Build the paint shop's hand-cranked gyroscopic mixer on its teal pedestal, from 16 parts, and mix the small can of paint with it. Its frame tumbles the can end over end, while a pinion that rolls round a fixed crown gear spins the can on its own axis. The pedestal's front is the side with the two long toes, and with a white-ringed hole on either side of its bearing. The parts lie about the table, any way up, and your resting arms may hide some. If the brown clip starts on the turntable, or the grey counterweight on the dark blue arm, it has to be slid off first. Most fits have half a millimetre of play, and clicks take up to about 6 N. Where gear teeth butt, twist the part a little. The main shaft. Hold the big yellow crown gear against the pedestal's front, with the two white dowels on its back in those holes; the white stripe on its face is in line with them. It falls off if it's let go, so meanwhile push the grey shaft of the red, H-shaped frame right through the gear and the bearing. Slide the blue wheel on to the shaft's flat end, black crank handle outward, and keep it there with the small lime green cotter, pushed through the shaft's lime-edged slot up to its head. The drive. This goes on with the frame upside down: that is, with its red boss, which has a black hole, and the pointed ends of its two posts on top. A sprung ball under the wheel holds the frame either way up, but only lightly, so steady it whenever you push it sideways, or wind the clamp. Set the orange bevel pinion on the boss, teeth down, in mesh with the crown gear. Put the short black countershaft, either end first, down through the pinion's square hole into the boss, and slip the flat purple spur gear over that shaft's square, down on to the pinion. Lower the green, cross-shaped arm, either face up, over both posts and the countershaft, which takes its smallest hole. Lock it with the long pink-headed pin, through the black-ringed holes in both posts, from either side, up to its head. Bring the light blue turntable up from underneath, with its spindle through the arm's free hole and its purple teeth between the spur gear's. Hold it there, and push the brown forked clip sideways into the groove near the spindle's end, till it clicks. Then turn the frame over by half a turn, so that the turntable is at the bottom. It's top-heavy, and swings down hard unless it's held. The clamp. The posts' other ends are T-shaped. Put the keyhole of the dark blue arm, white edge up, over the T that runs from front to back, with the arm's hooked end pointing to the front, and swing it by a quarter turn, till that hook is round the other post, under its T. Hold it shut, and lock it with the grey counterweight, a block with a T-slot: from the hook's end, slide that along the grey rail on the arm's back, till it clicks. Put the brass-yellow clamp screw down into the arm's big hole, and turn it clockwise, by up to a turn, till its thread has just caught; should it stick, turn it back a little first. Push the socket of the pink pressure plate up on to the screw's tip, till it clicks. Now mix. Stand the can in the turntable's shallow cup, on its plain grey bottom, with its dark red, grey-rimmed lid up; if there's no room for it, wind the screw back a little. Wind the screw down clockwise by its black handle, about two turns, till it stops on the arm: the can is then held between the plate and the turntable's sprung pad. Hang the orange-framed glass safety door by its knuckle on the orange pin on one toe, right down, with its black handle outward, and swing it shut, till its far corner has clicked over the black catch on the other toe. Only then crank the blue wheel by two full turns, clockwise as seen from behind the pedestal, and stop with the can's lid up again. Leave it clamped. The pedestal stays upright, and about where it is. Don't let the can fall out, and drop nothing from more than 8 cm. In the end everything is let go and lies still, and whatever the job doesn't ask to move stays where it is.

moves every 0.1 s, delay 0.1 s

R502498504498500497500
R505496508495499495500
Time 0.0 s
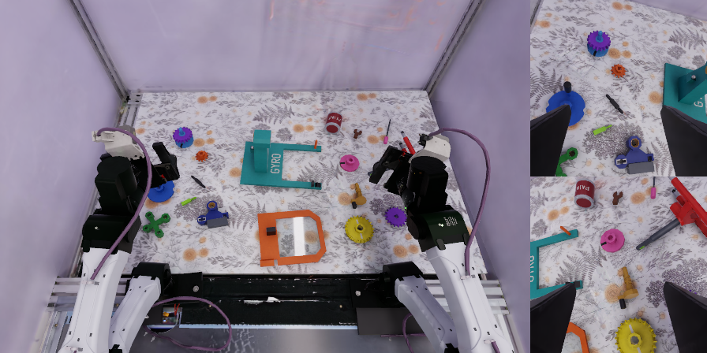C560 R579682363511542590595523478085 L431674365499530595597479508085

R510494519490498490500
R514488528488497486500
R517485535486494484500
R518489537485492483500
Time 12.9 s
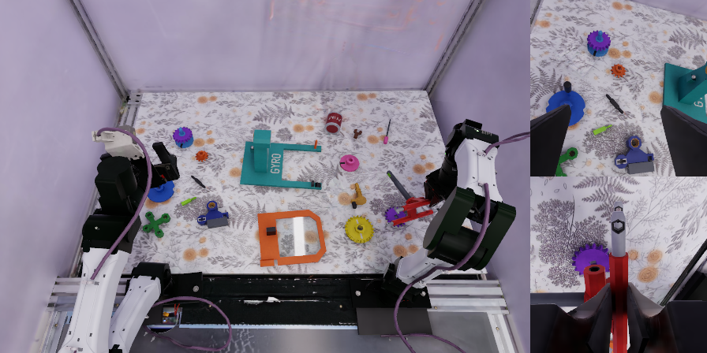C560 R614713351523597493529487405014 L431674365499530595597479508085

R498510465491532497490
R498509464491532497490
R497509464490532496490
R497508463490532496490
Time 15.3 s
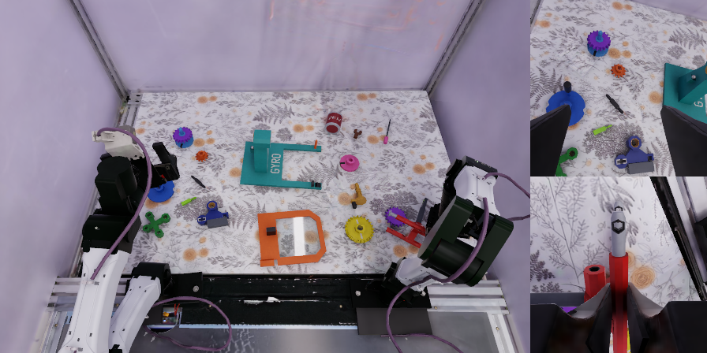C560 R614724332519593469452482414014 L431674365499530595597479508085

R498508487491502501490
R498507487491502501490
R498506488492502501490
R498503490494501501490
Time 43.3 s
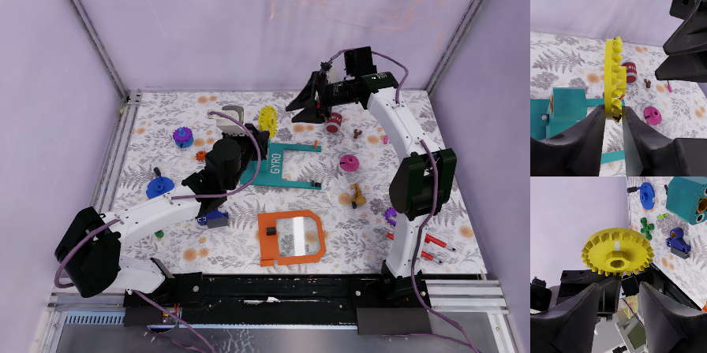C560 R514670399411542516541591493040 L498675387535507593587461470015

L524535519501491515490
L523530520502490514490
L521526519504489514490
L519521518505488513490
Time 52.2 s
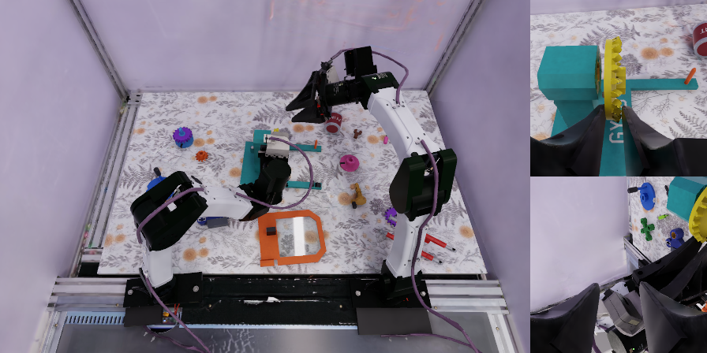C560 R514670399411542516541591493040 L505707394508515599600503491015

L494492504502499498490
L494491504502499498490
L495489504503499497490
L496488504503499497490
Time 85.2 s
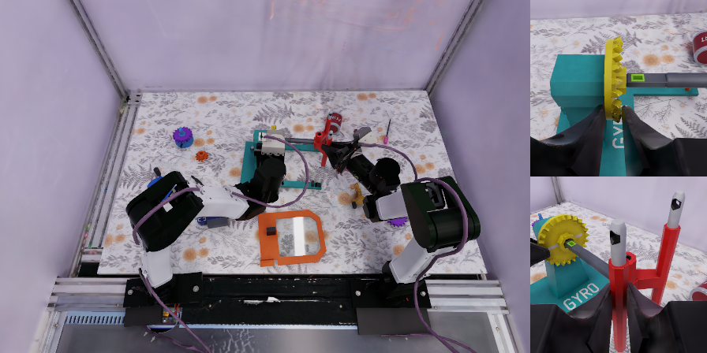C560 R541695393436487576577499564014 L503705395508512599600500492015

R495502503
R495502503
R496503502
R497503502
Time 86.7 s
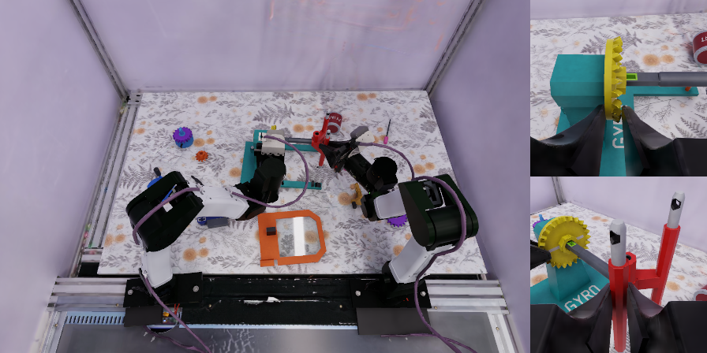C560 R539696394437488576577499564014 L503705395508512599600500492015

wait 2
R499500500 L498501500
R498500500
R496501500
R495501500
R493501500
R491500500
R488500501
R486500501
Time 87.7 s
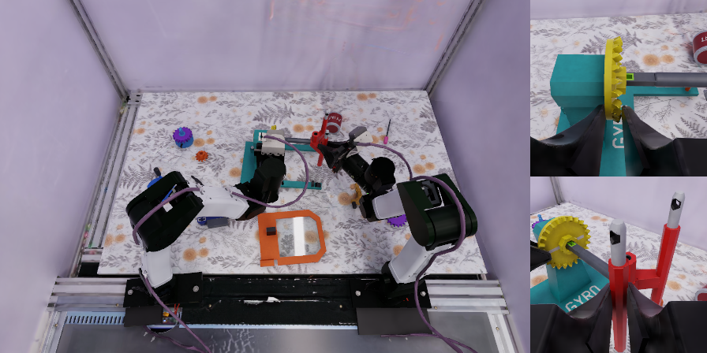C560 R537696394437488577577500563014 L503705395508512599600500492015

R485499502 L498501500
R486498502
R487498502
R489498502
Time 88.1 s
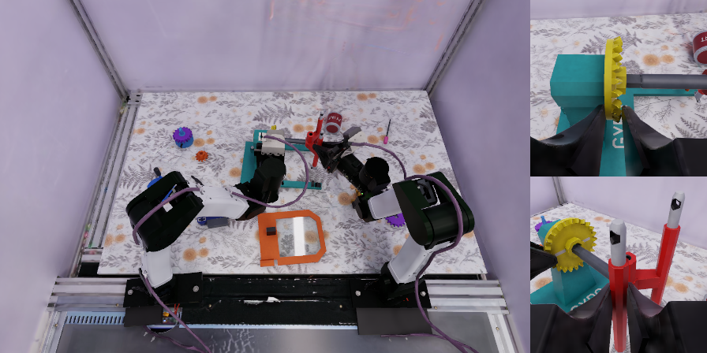C560 R534696394437488577577501563014 L503705395508512599600500492015

R491499502 L498501500
R492499502
R493500501
R493499501
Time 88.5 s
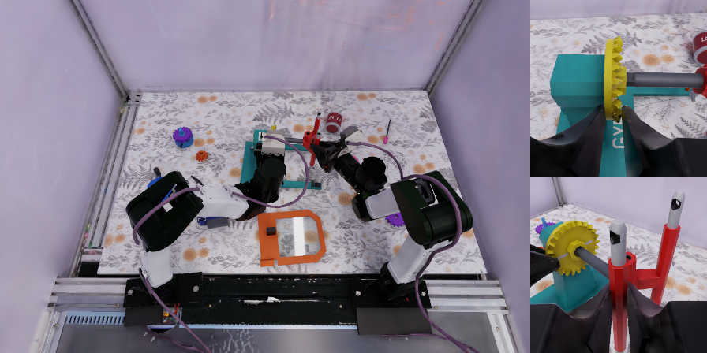C560 R532696395438488577578501563014 L503705395508512599600500492015

R493499501
R493499501
R492499501
R492499501
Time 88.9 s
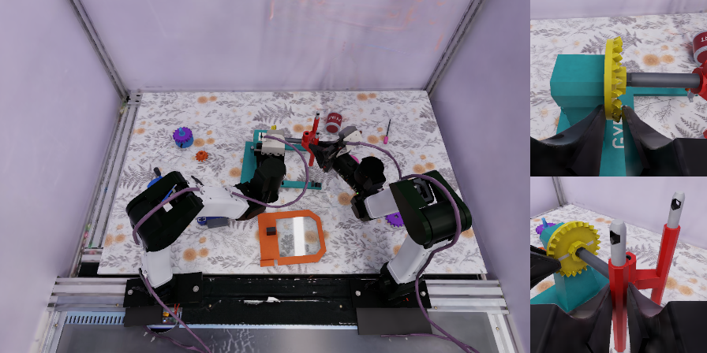C560 R531696395438488577578501563014 L503705395508512599600500492015

R492499501
R492499501
R490499501
R489499501 L498501500
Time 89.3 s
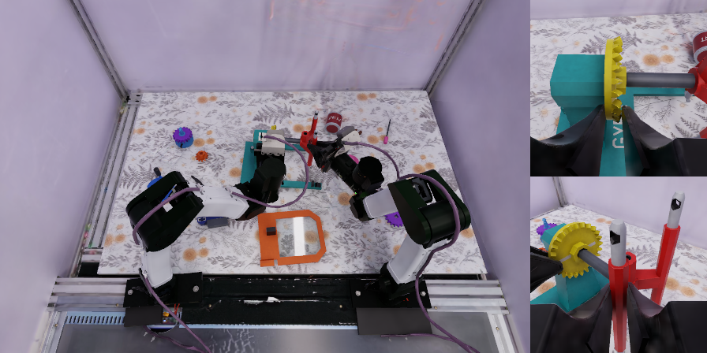C560 R530696395438488577578501563014 L503705395508512599600500492015

R489499501
R489499502
R491499502
R493499502
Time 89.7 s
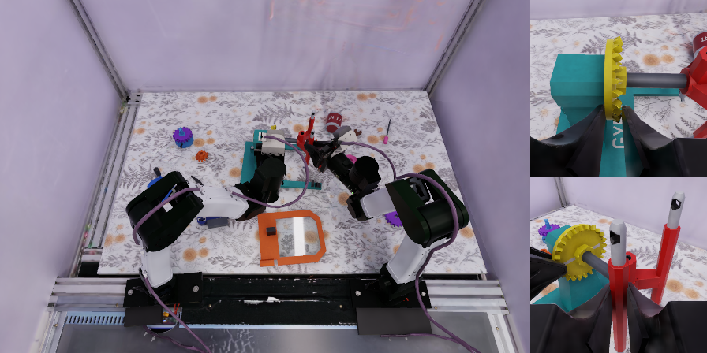C560 R528696395437488577577501563014 L503705395508512599600500492015

R493499501
R493499501
R493499501
R493499501502498499490
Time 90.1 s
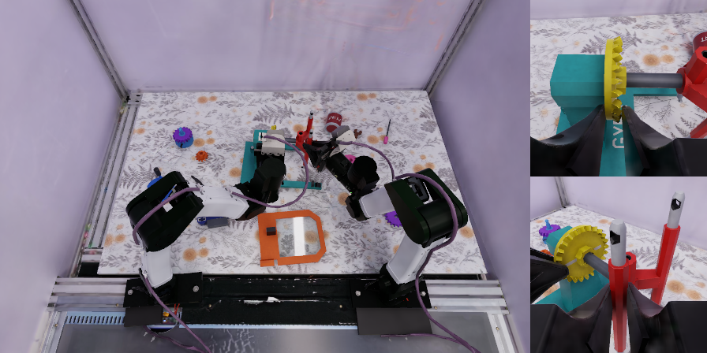C560 R527696395437488577577501563014 L503705395508512599600500492015

R493499500
R493499500502498499490
R492499499501497499490
R491499499501497499490
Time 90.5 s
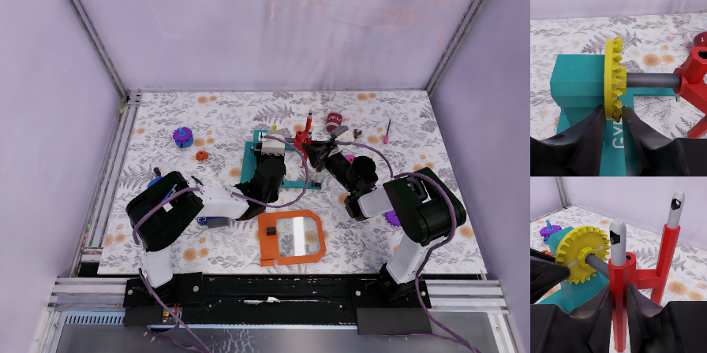C560 R526696395437487577577501564014 L503705395508512599600500492015

R491499498501496499490 L498501500
R490498498501496499490
R491498498501497499490
R491499498501497499490 L499501500
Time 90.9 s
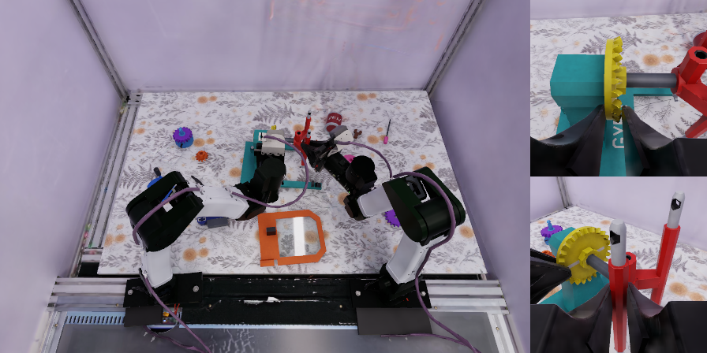C560 R526696395437487576577501564014 L503705395508512599600500492015

R492498498501497499490
R492498498502497499490
R493498498501497499490
R493499498501497499490
R494499498501497499490
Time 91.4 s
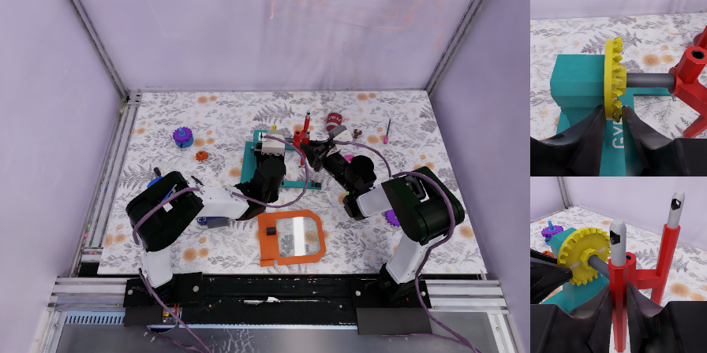C560 R525696395437487576577501564014 L503705395508512599600500492015

R495499498
R496499498
R497499498
R498499498 L498501500
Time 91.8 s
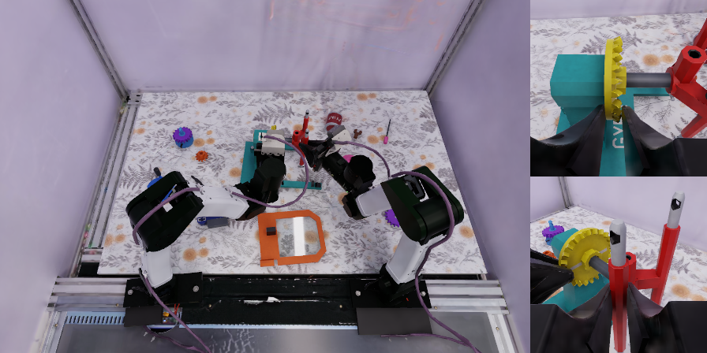C560 R524696395436487576576500564014 L503705395508512599600500492015

R498499498
R498499498
R498499498
R498499498
R499499498 L498501500
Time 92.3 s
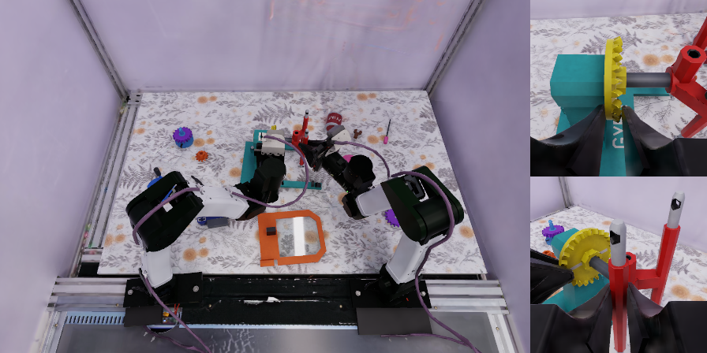C560 R524696395436487576576500565014 L503705395508512599600500492015

R499499498
R499500498 L498501500
R499500498
R499499498 L498501500
R499499498
R499500498 L499501500500498501514
R499500498 L499501500500498501514
L498501500500498501513
L504499499
L505499499
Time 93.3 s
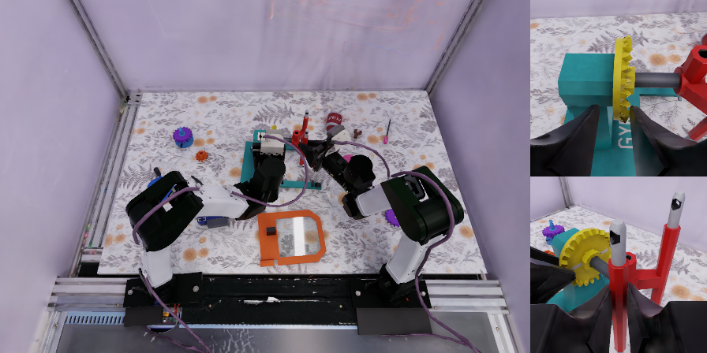C560 R524696395436487575576500565014 L502705396505513599600502495028

L505499499
L505499499
L507497494500503499500
L509494488500504498500
L508490482500504498500
L507487476500504498500
L507485473501504498500
L507484477501503498500
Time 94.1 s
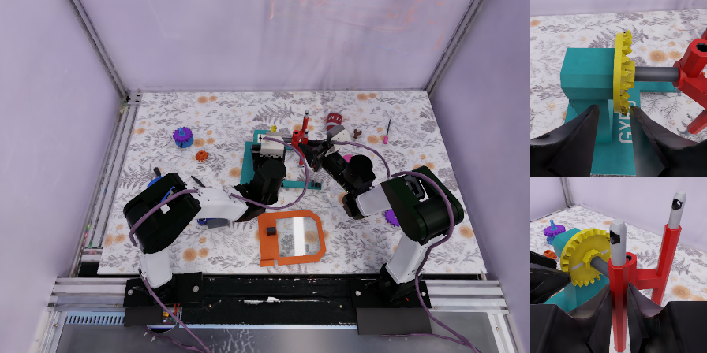C560 R524696395435487575576500565014 L500705393504514599600503496029

L514482482502506495500
L524481483502510493500
L530480482502513491500
L533479481503514490500
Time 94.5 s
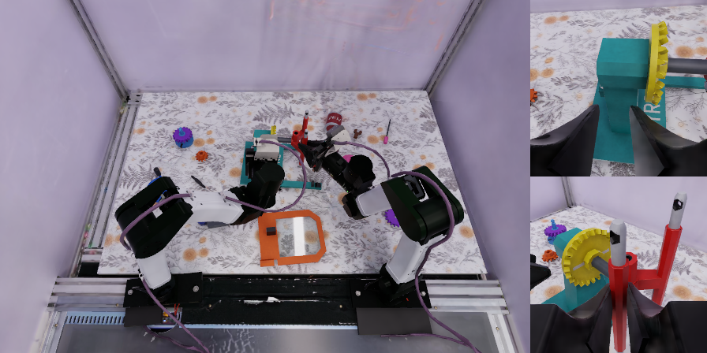C560 R524696395435487575575500566014 L494705390494515599599510505028

L534479481503514489500
L533480482502514489500
L534482484502514489500
L534483487502514489500
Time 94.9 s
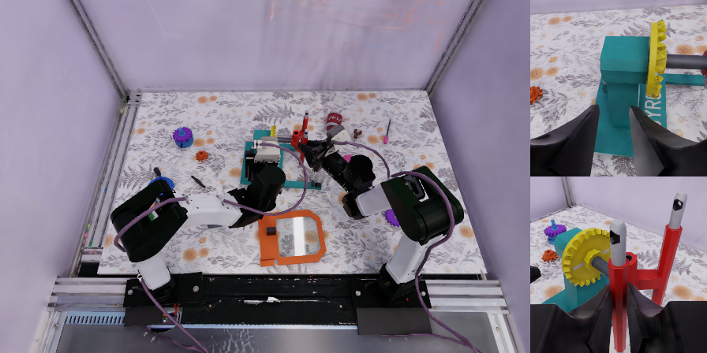C560 R524696395435487575575500566014 L494703387494514599599511505028

L534484489502514488500
L535486490502515488500
L535485490502515488500
L535485490502515488500
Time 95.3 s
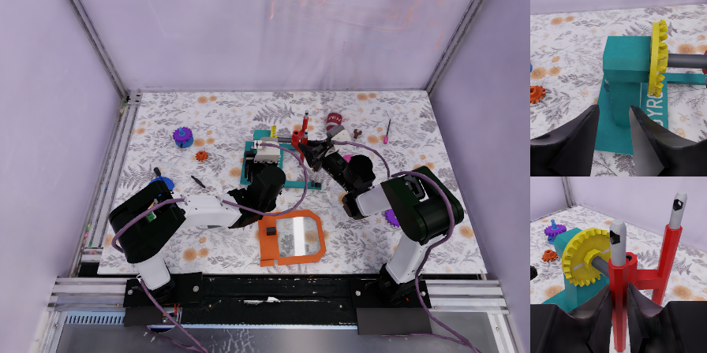C560 R524696395435487575575500566014 L494703387493514599599511505028

L533485491502514488500
L527488495502512490500
L520493499501509493500
L514498500500507497500
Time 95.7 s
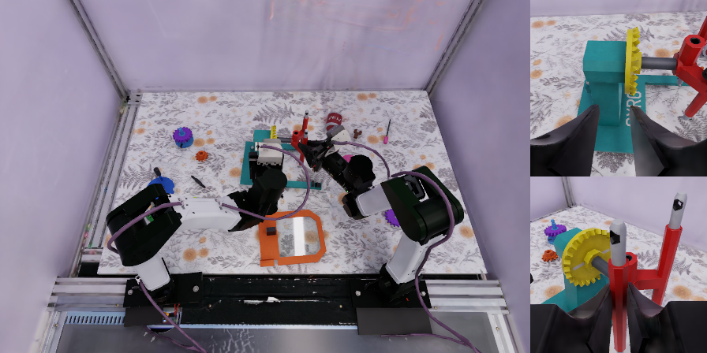C560 R524696395435487575575500566014 L500699385503512599600502497028

L509501500500505499500
L505501500499503500500
L502502500
L500502500
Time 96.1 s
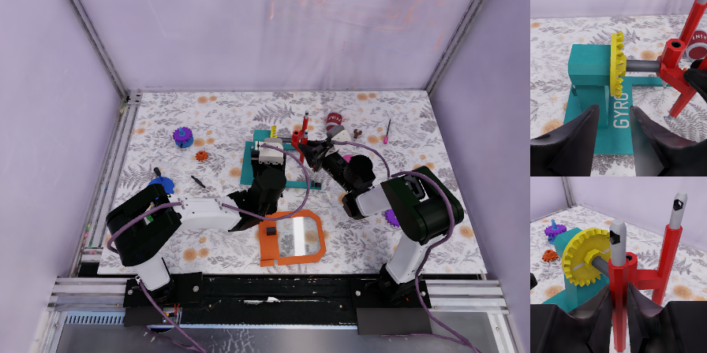C560 R524696395435487575575500566014 L503699384508512599600499492028

L499502501
L498502501
L498502501
L498501501
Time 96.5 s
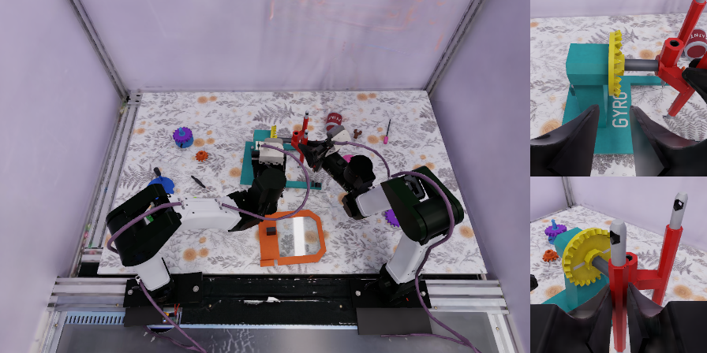C560 R524696395435487575575500566014 L503699384508513599600500492028

L499501501
hold
hold
hold
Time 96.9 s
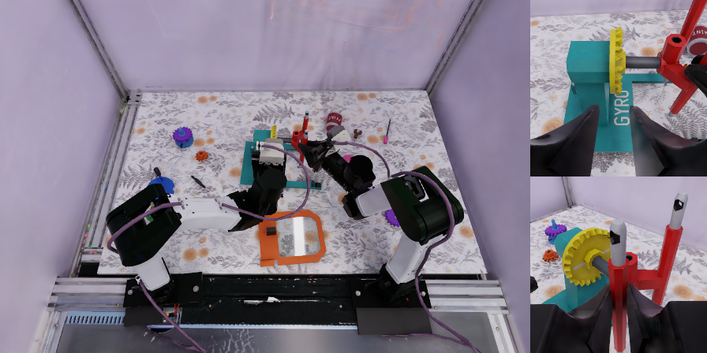C560 R524696395435487575575500566014 L502700384508513599600501492028

L500498501
hold
R501499499501499500490
R499499500
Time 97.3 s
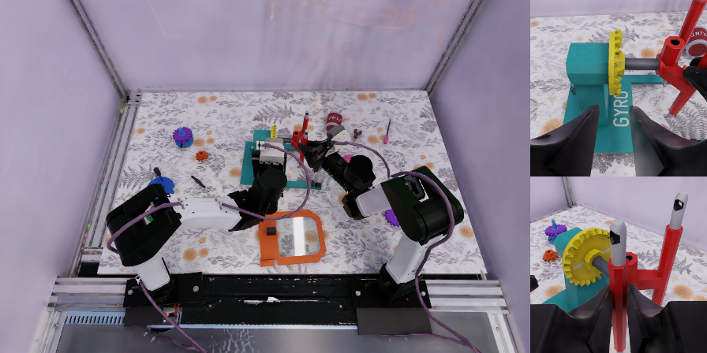C560 R524696395435487575575500566014 L503699384508513599600500492028

R497499501501500500490
R495498501
R493498502
R490498502
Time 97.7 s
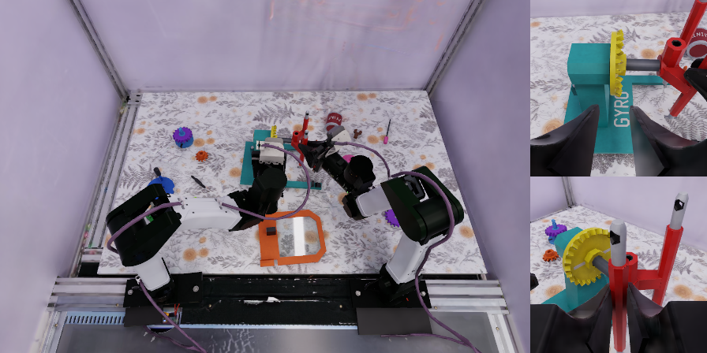C560 R524696395435487575575500566014 L502699385507513599600500492028

R487498502
R486498503
R487498503
R487498503
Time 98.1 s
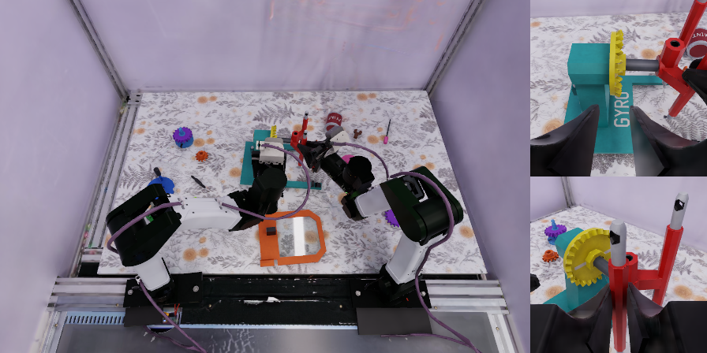C560 R523696395435487575576499565014 L502699385507513599600500493028

R488498503
R488498504
R488498504
R489498504
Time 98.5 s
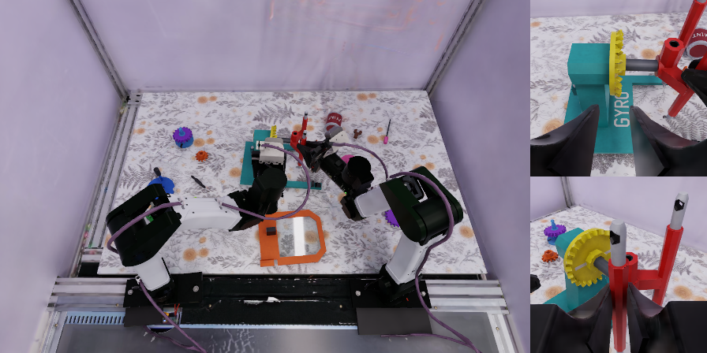C560 R523696395436487575576499565014 L502699385507513599600500493028

R490499504
R494499503
R499500502
hold
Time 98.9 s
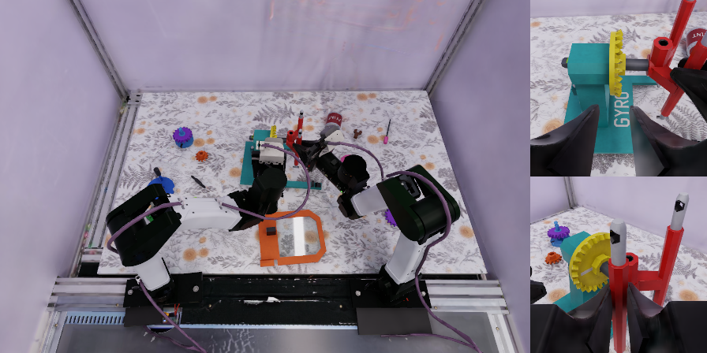C560 R520696395435487575575499566014 L502699385507513599600500493028

R501500502
R502500501
R503500501
R503500501
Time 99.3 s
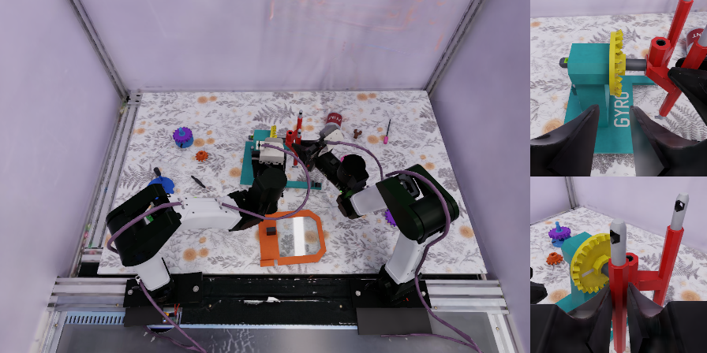C560 R519696395434487574575500566014 L502699385507513599600500493028

R503500501
R502500501
R502500501
R502500501
R502499500501499500490
R502499500501496501490
R500499500501496500490
R497499500501495500490
R493499499501496500490
R490499499
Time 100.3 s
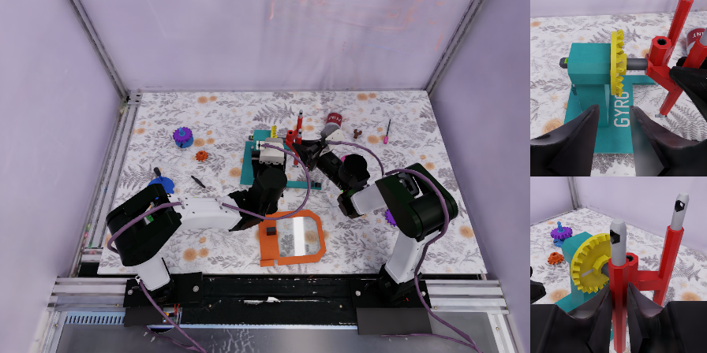C560 R520696395433486573574499568014 L502699385507513599600500493028

R488498499
R486498499
R487498499
R487498499
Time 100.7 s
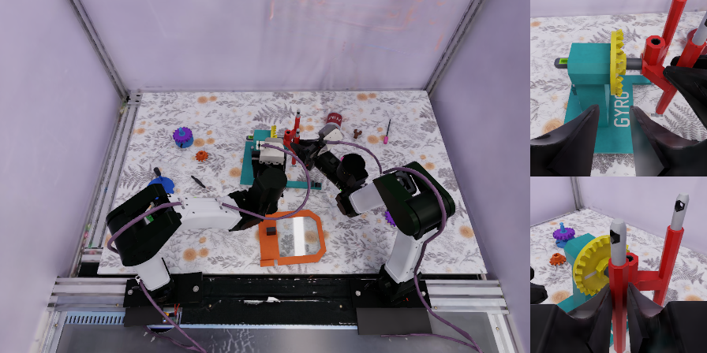C560 R517696396432485572573499569014 L502699385507513599600500493028

R486498499
R485498499
R484498499
R487498499
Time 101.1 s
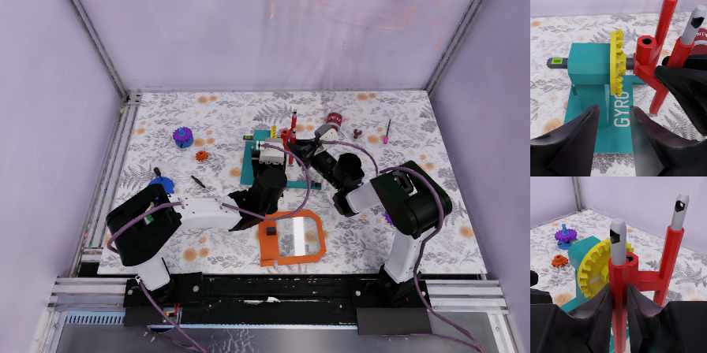C560 R515696396432485572572499569014 L502699385507513599600500493028

R490498499
R493498499
R494499499
R494498499
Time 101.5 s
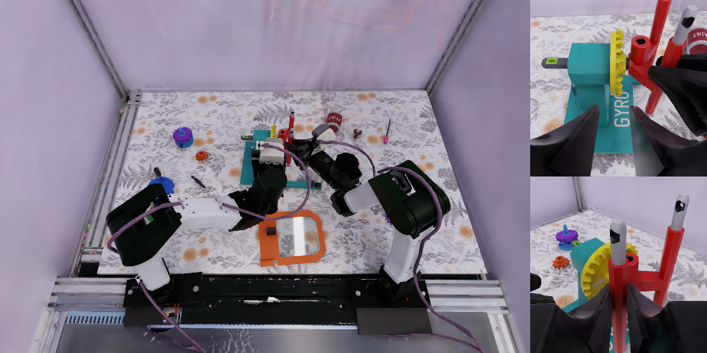C560 R514696396432485572572499569014 L502699385507513599600500493028

R494498499
R496499499
R498499499
R498499499
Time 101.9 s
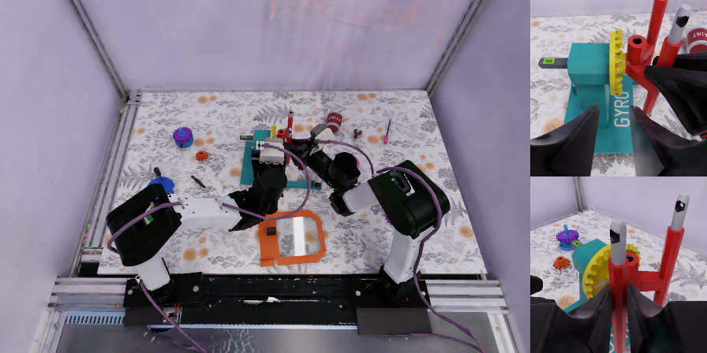C560 R513696396432486572573499569014 L502699385507513599600500493028

R498499499
R498499499
R498499499
R498499499
R498499499
R498499499
R498499499
R498499499
R498499499 L488501507498498501500
L477502513496495501500
L465503517494493501500
L456501519492492500500
L453498517492492499500
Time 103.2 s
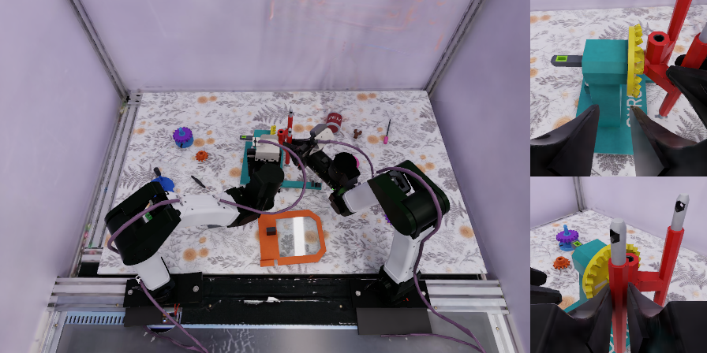C560 R513696396432486572573499569014 L494703389500519598600504499028

L465494510494495498500
L465496506493495498500
L464500503492495498500
L456501504491493498500
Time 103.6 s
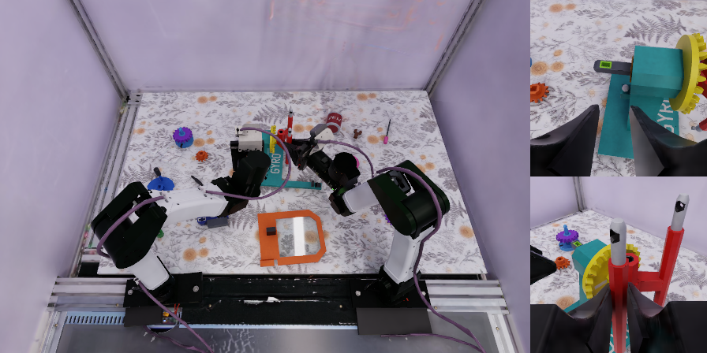C560 R513696396432485572573499569014 L483703393493526596600504506028

L462498503493494498500
L462499499492493497528
L462502496491493497528
L455503495490492497521
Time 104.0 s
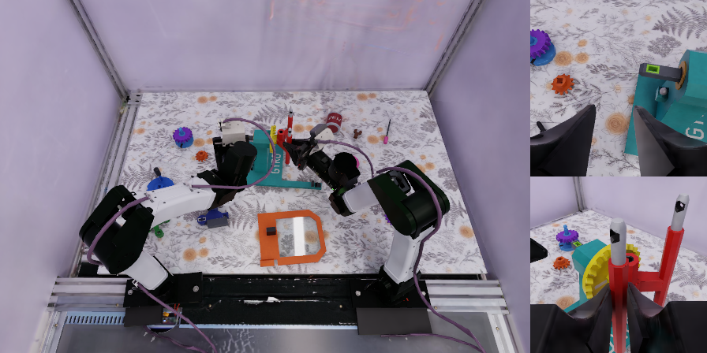C560 R513696396432485572573499569014 L471705394485534593599504514055

L462499496493493497500
L463499492493493496500
L463501488492492496500
L456503486490490495500
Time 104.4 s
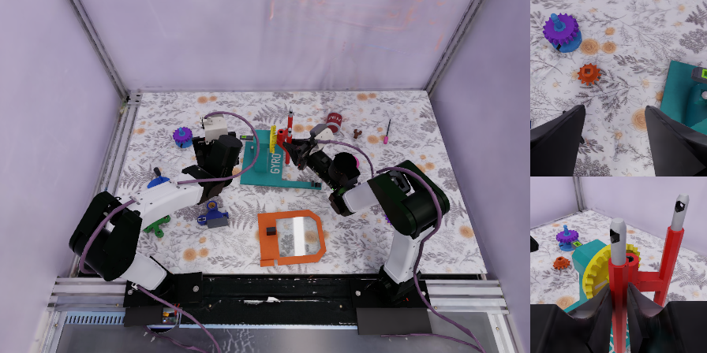C560 R513696396432485572573499569014 L459706393478542588597504522056

L462502488492491496500
L463503484492491495500
L465503480491491495500
L459503477490489494500
